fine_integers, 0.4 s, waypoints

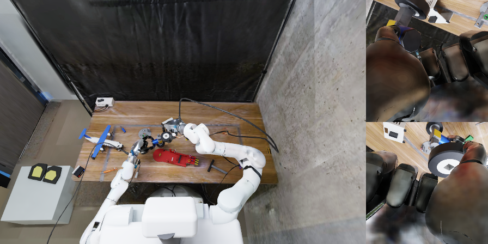R 447 35 386, -7 22 -97, -95 -33 -1, 61, tips -34 -127 241, -33 -202 243, -7 -144 142, 13 -146 138, 32 -150 128. L 512 140 183, 36 -81 -46, 92 39 2, 30, tips -33 149 232, -35 190 233, -12 152 144, 5 158 133, 24 162 123. Camera -106 -29 1373, 55 -2 -83, -2 -100 2
44740,3460,38614,-24339,17325,2727,6113,-3405,-12670,24132,-3272,-20185,24267,-745,-14411,14186,1253,-14602,13761,3216,-14969,12804,51193,14011,18322,11819,17712,-6936,2950,-3313,14950,23152,-3467,18969,23298,-1223,15234,14394,531,15839,13302,2407,16249,12306

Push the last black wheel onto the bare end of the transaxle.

49875,6409,36677,-24388,17327,2534,1826,-3404,-12667,24132,-3271,-20183,24267,-744,-14409,14188,1251,-14605,13758,3215,-14973,12802,51002,13628,18326,11853,17670,-7027,0,-3318,14934,23158,-3467,18967,23298,-1220,15229,14404,531,15839,13302,2407,16249,12306
